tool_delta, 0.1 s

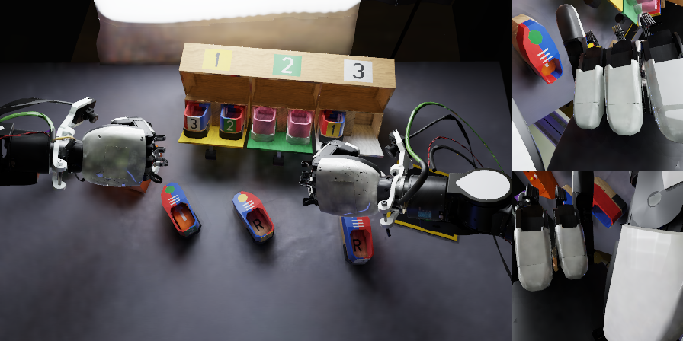R 137 623 277, -3 97 24, 100 3 -1, 45, tips 39 107 69, 43 37 75, 22 73 5, 37 71 -9, 48 71 -25. L -205 625 315, 1 100 5, 99 -1 -10, 38, tips 44 -104 71, 44 -39 74, 22 -72 11, 34 -72 -3, 47 -70 -18. Camera 726, 0 92 40, 100 0 0

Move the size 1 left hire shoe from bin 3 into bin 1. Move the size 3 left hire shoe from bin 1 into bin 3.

R507526499498501503506t500499500i500500500 L500500500500500500506t500500500i500500500
